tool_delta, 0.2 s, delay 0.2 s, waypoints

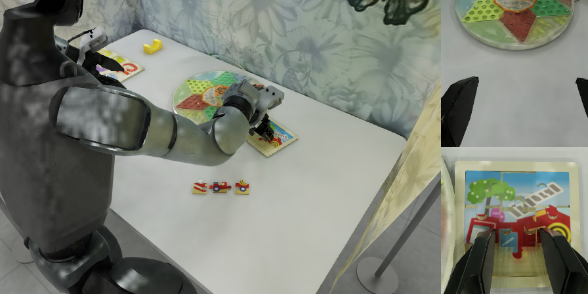R 110 562 628, 44 84 32, 61 -1 -80, 35. L -242 452 707, 79 58 19, 25 -1 -97, 81. Camera 579, 0 70 72, 100 0 0

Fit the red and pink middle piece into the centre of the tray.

R502499491500501500477 L500500500499500501501
